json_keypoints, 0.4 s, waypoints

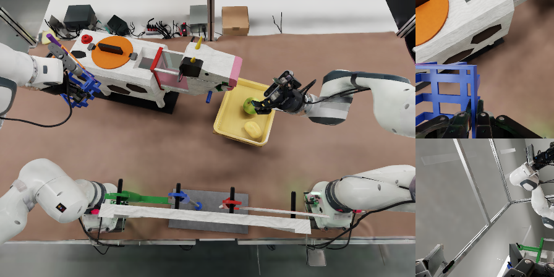R 253 -142 514, -18 77 61, -31 55 -78, 84. L 326 461 402, 26 -15 -95, -69 -72 -7, 4. Camera -85 10 1040, 35 2 -94, 0 -100 -2
{"right": {"points": [274.5, -234.1, 440.1, 269.0, -170.4, 554.2, 236.5, -113.4, 473.3]}, "left": {"points": [294.4, 479.7, 516.0, 317.4, 452.4, 400.8, 334.1, 470.0, 402.5]}}

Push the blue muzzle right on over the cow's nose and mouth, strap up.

{"right": {"points": [274.5, -234.3, 440.1, 269.0, -170.6, 554.2, 236.5, -113.6, 473.3]}, "left": {"points": [264.6, 390.4, 560.1, 291.0, 345.0, 451.8, 309.9, 351.7, 455.5]}}
